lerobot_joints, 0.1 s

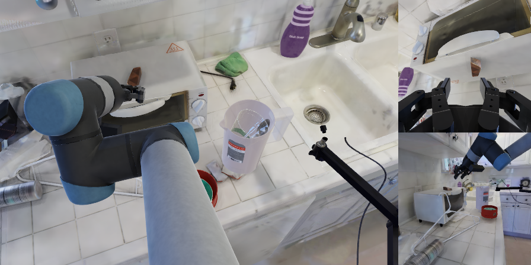R joints -185 -77 110 -170 -108 197, 668 -7 299, 66 -38 -65, 50 87 0, 46. Camera 150 3 812, 54 -20 -81, -34 -94 0
{"j1.pos": -185.4, "j2.pos": -77.0, "j3.pos": 109.6, "j4.pos": -169.6, "j5.pos": -108.5, "j6.pos": 196.6, "grip.pos": 54}

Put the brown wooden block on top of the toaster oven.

{"done": true}
